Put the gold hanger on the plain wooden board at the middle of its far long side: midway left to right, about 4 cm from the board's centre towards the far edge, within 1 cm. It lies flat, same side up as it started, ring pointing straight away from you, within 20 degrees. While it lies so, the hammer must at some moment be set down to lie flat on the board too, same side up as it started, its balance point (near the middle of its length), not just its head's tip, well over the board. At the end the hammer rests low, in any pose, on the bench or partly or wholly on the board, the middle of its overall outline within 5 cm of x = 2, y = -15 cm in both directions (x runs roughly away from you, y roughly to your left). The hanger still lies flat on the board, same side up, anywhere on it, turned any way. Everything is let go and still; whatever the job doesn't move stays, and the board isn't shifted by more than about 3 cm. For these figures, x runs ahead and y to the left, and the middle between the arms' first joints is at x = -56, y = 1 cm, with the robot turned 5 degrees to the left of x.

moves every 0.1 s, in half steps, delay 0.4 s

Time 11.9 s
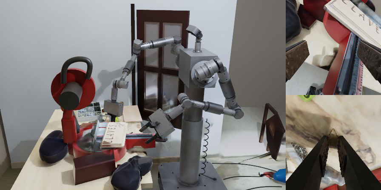C520 R445713665491599487580500440014e489595748 L501682568423563493460460583078e643661602

R502490503
R503484505
R506480506
R505476509
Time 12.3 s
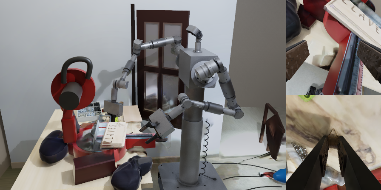C520 R445713665491599487580500440013e489595748 L501682568423563493460460583078e643661602

R504474511
R504472511
R505476509
R504488502
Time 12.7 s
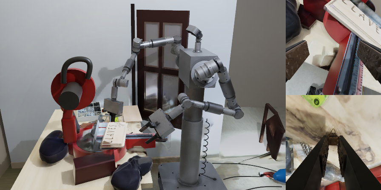C520 R445711667490599487580500440013e487592750 L501682568423563493460460583078e643661602

R500496500
hold
hold
hold
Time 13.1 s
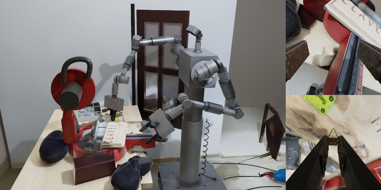C520 R446706669490599487580500440013e486587753 L501682568423563493460460583078e643661602

R509498507500484500500
R515496517500468500500
R515494521500464500500
R515494521500464500500
R515496521500464500500
R515496521499464498500
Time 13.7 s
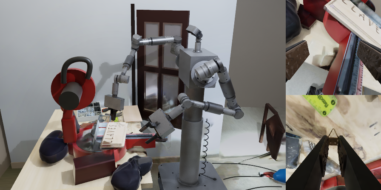C520 R447705671491599487585501447013e486586755 L501682568423563493460460583078e643661602

R515496521499464498500
R515496521500464500500
R517496520500464500500
R515496521500466500500
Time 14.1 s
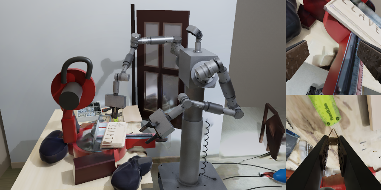C520 R450704675495599485596501473013e484585761 L501682568423563493460460583078e643661602

R515496521500464500500
R515496521500464500500
R513496522499464498500
R512496523500464500500
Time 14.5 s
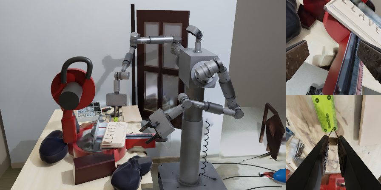C520 R454703679499599484600501501013e482584767 L501682568423563493460460583078e643661602

R513498522500466500500
R515498521500464500500
R513500522500464500500
R512500523500464500500
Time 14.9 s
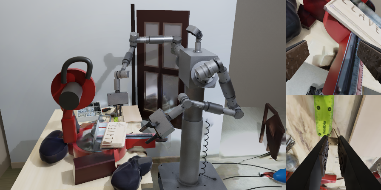C520 R458703684505599485595500532013e481584772 L501682568423563493460460583078e643661602

R512500523499464498500
R512500523499464498500
R513500525500464500500
R513500525500466500500
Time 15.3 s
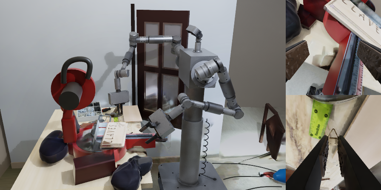C520 R461703689508599487582500557013e481585776 L501682568423563493460460583078e643661602

R510500524500464500500
R508502525500464500500
R510502524500464500500
R510502524500464500500
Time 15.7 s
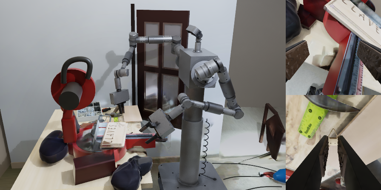C520 R463703694512599490566500575013e481585779 L501682568423563493460460583078e643661602

R510502524500464500500
R511502526500464500500
R510504524500464500500
R507504524500464500500
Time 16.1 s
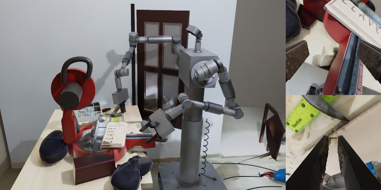C520 R466703699515599493543500590013e481585781 L501682568423563493460460583078e643661602

R509506523502468499500
R510508524502472499500
R508506514500482500500
R508510514500486500500
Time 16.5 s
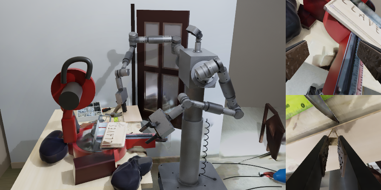C520 R468704705516599497517500599013e481586783 L501682568423563493460460583078e643661602

R509516515500482500500
R509516518500480500500
R506512510500490500500
R502508503
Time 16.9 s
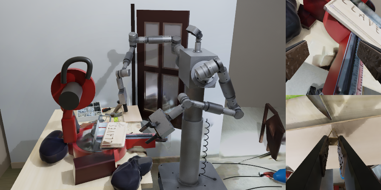C520 R470705709517599501499499600013e480586784 L501682568423563493460460583078e643661602

R501506502
R500508500
R500504500500498500514
R502502499500498500513
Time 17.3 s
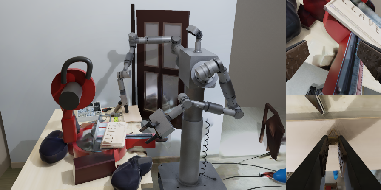C520 R471708712517599503489499599013e480587785 L501682568423563493460460583078e643661602

hold
hold
hold
hold
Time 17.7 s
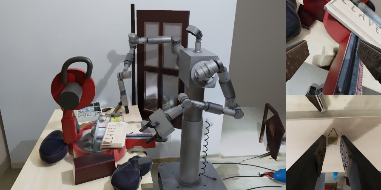C520 R472709712517599503488499599027e480588785 L501682568423563493460460583078e643661602

R500486500
R500476500
R497478499
R496478500500500500525
R493476500500500500525
R490472499500500500509
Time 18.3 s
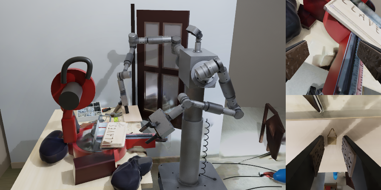C520 R471708712517599503488499599027e480587785 L501682568423563493460460583078e643661602

R492472498
R493478500
R496490500
hold
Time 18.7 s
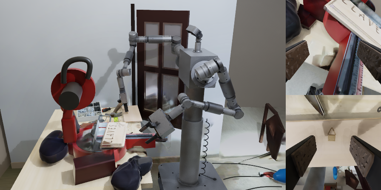C520 R470703712516599503488499599052e481585786 L501682568423563493460460583078e643661602

hold
hold
R500500500500502500500e499498503
R500502500500508500500e501498502
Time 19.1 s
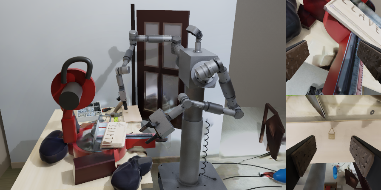C520 R469700712516599503488499599052e481582786 L501682568423563493460460583078e643661602

R498502501501514502500e500494500
R496504505504520502500e502492499
R494504506504526502500e501490497
R492506507504530502500e501488497
R491506508507534503500e501488495
R489506509507540503500e501486495
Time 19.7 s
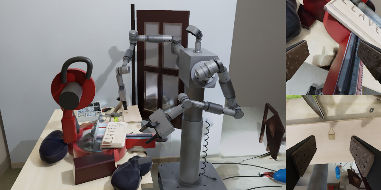C520 R469700712516599503495498600052e481582786 L501682568423563493460460583078e643661602

R487506510507544503500e501484495
R484506512507546503500e501482495
R481504511506548506500e502480496
R481504511506552506500e502480496
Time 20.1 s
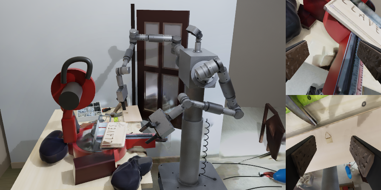C520 R468701714515599503520494598052e481579786 L501682568423563493460460583078e643661602

R480504514506552506500e503480493
R479504515506552506500e503480493
R476502514506554506500e503480493
R475502517506554506500e504480495
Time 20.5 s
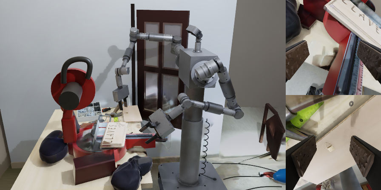C520 R464702716512599503553491584052e481576785 L501682568423563493460460583078e643661602

R474500515503552505500e504480495
R474498515501550506500e505478497
R474498515502548508500e504480495
R476498514501546506500e504482495
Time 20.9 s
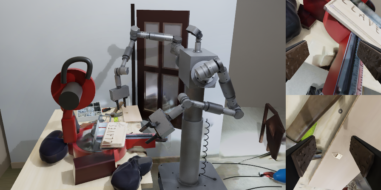C520 R459703719509600503586491551052e482571783 L501682568423563493460460583078e643661602

R476498514500544504500e504484495
R478496513500538504500e504486495
R481496511500532504500e502488496
R483496510500528504500e502490496
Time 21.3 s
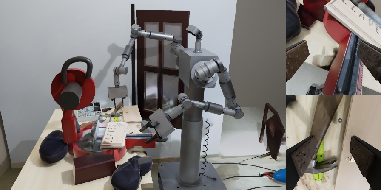C520 R454703722505600502598495521052e483567783 L501682568423563493460460583078e643661602

R486496508502524503500e502492496
R490498506501518502500e501496497
R494500501499508503500e502496499
Re500498500
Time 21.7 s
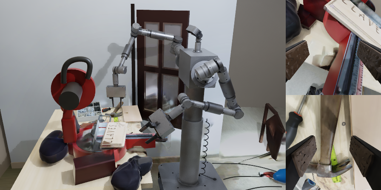C520 R449702725502600501600498493052e484564782 L501682568423563493460460583078e643661602

hold
hold
hold
hold
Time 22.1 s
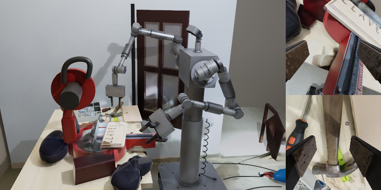C520 R447702725500600501598500483052e484563781 L501682568423563493460460583078e643661602

R499512498
R497522495
R500528493
R499524494
R501526497
R499528498
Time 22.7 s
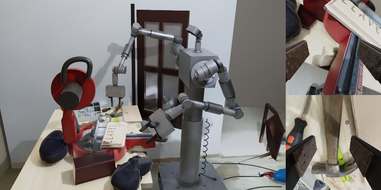C520 R447703725500600501599500483052e484564781 L501682568423563493460460583078e643661602

R502526499
R502522499
R500520500
R500510500500500500460
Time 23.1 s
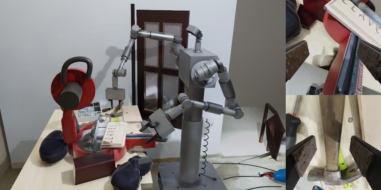C520 R447708724500600501599500483052e483568779 L501682568423563493460460583078e643661602

R501502502500500500460
R500500500500500500466
R500500500500500500470
R500500500500500500470
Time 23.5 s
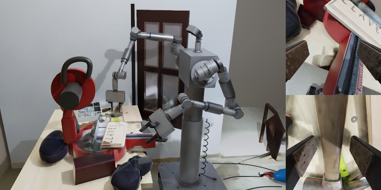C520 R447712723500600501599500483043e482571778 L501682568423563493460460583078e643661602

R500500500500500500470
R498494501
R498488501
R500482500
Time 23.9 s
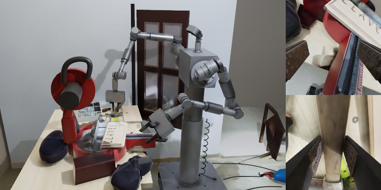C520 R447713724500600501599500483030e482571778 L501682568423563493460460583078e643661602

R499476498
R499472498
R500472500
R502470499
R502470499
R500480500
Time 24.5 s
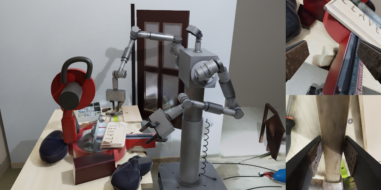C520 R448709724501600501598500483030e483569779 L501682568423563493460460583078e643661602

R498492501
hold
hold
hold
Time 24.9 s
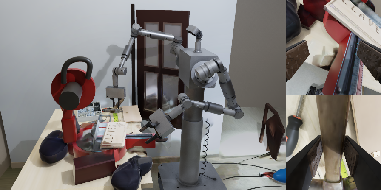C520 R448704724501600501599500483030e484565780 L501682568423563493460460583078e643661602

R540502465500492500490e504496479
R633506402500474500490e514480433
R704506378499460498490e527468400
R679504414499464498490e526470415
R581502468500482500490e513488460
R514500496
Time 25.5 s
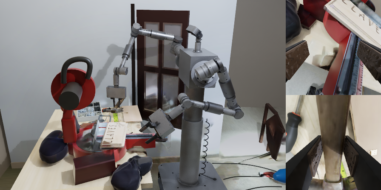C520 R459704715499600502600501490030e485563775 L501682568423563493460460583078e643661602

hold
hold
hold
R498504501
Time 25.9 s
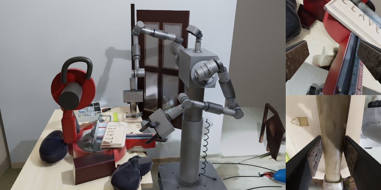C520 R483704704501600501600499506030e488559764 L501682568423563493460460583078e643661602

R499508498
R500508500
R500508500
R500508500
R500506500
R500506500
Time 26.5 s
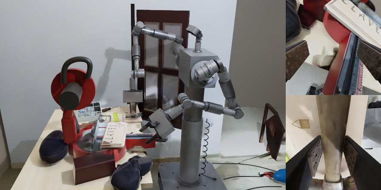C520 R483706704501600501600499506030e488560763 L501682568423563493460460583078e643661602

R500506500
R501506502
R500504500
R500504500
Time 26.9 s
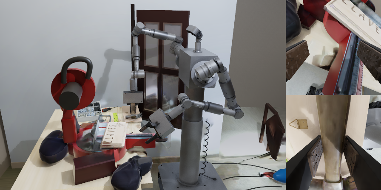C520 R483707704501600501600499506030e488560763 L501682568423563493460460583078e643661602

R500506500
R501506502
R500506500
R500506500
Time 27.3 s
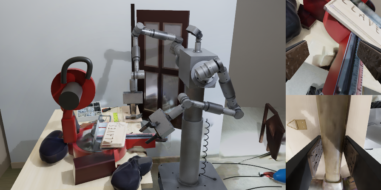C520 R483708704501600501600499506030e488561762 L501682568423563493460460583078e643661602

R500506500
R499502498500500500532
R501500497500500500532
R500502500500500500523
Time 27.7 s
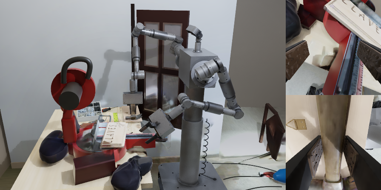C520 R482708704501600501600499506030e488562762 L501682568423563493460460583078e643661602

hold
hold
hold
hold
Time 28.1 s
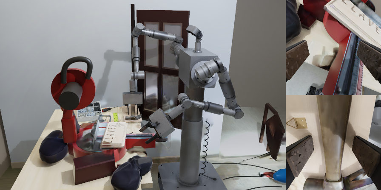C520 R482709704500600501600499506062e488562762 L501682568423563493460460583078e643661602

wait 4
R500500500500500500460
R500500500500500500460
R500500500500500500460
R500500500500500500470
R500500500500500500470
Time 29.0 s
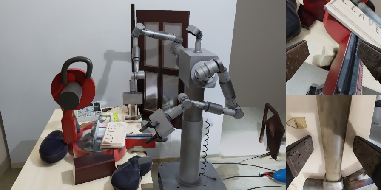C520 R482709704501600501600499506053e488562762 L501682568423563493460460583078e643661602

R500500500500500500470
R500488500
R500476500
R498472501
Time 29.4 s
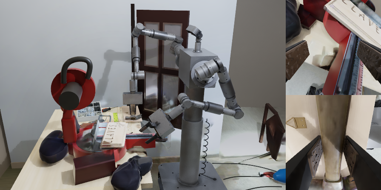C520 R482709704501600501600499506030e488562762 L501682568423563493460460583078e643661602

R499476498
R500488500
R500496500
hold
hold
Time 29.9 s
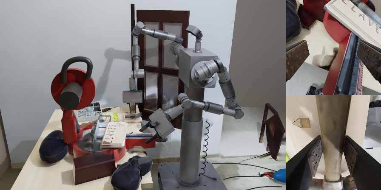C520 R482705704501600501600499505030e488559763 L501682568423563493460460583078e643661602

hold
R478500506500504500490e497504507
R423502523501514502490e489514525
R368502548501528502490e482526544
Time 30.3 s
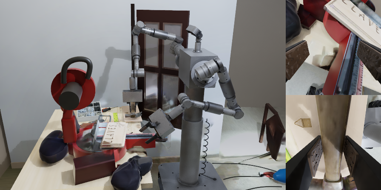C520 R482704704501600501600499505030e488559764 L501682568423563493460460583078e643661602

R345504572500534500490e478532557
R361504583499532498490e482530555
R411502565499522498490e490520538
R465502528500510500490e496508516
R493500504
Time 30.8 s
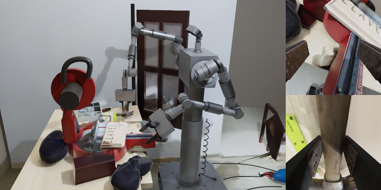C520 R463704711500600501600500493030e486562769 L501682568423563493460460583078e643661602

hold
hold
hold
hold
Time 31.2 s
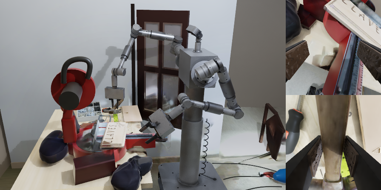C520 R447705721501600501598500480030e484566777 L501682568423563493460460583078e643661602

R498508501
R497514499
R497514499
R497512499
R498508501
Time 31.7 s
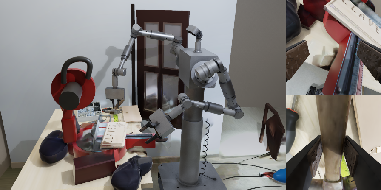C520 R448705721501600501598499480030e484566776 L501682568423563493460460583078e643661602

R500508500
R499510498
R500510500
R500508500
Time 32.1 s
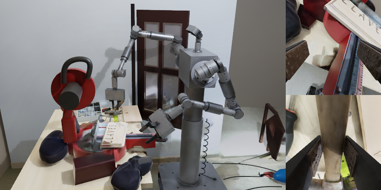C520 R447708721501600502598499480030e483568776 L501682568423563493460460583078e643661602

R499506498
R497506499
R498506501
R500506500
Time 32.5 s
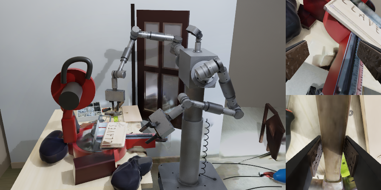C520 R447710721501600502598499480030e483569775 L501682568423563493460460583078e643661602

R500506500
R500506500
R500506500
R500506500
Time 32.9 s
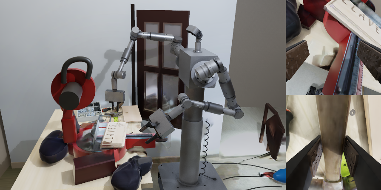C520 R447711721501600502598499480030e483570775 L501682568423563493460460583078e643661602

R500506500
R499504498
R498504501
R500506500
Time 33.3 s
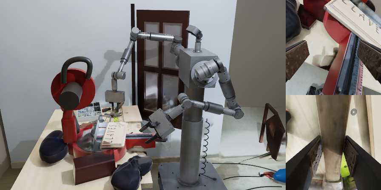C520 R447712721501600502598499480030e483571775 L501682568423563493460460583078e643661602

R500506500
R500504500
hold
hold
